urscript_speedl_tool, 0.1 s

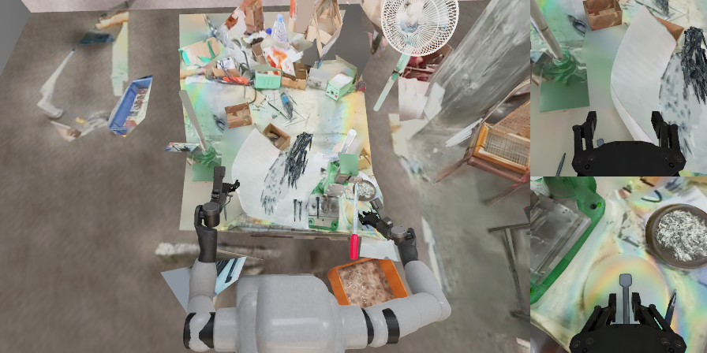R 469 1371 416, -31 74 60, 89 0 45, 20. L -180 1150 508, 11 60 79, 99 -1 -13, 72. Camera 1408, -1 91 42, 100 1 0

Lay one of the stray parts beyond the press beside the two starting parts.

speedl(in_tool([-0.022, 0.015, 0.003, 0.00, 0.00, 0.00]), a=5) # right
rq_move(189) # right
speedl(in_tool([0.000, 0.000, 0.000, 0.00, 0.00, 0.00]), a=5) # left
rq_move(0) # left
